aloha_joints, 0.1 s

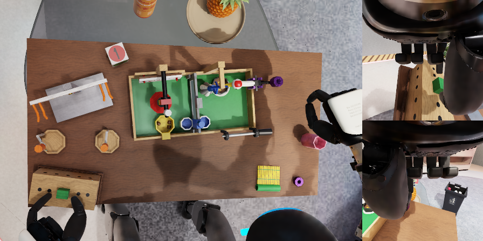R joints -25 -69 -35 12 -37 -38 14, 335 -261 306, 39 12 -91, -88 -24 -41, 0, tips -29 -87 199, -26 -103 207, -11 -72 124, 12 -75 124, 33 -86 130. L joints 26 45 -12 -21 -35 -12 55, 93 331 257, 71 -11 -70, 14 99 -1, 44, tips 3 71 202, 4 133 209, 10 76 122, 32 81 120, 54 87 122. Camera 314 189 1016, -4 -18 -98, 3 -98 18
[0.457, 0.793, -0.203, -0.367, -0.610, -0.213, 0.964, 0.43, 0.003, 0.071, 0.202, 0.004, 0.133, 0.209, 0.010, 0.076, 0.122, 0.032, 0.081, 0.120, 0.054, 0.087, 0.122, -0.437, -1.212, -0.605, 0.211, -0.654, -0.669, 0.249, 0.00, -0.029, -0.087, 0.199, -0.026, -0.103, 0.207, -0.011, -0.072, 0.124, 0.012, -0.075, 0.124, 0.033, -0.086, 0.130]

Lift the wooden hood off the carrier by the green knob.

[0.424, 0.788, -0.213, -0.359, -0.618, -0.187, 0.973, 0.40, 0.003, 0.071, 0.202, 0.004, 0.134, 0.209, 0.010, 0.076, 0.122, 0.032, 0.081, 0.120, 0.054, 0.087, 0.122, -0.437, -1.212, -0.605, 0.212, -0.654, -0.669, 0.249, 0.00, -0.029, -0.087, 0.199, -0.026, -0.103, 0.207, -0.011, -0.072, 0.124, 0.012, -0.075, 0.124, 0.033, -0.086, 0.130]
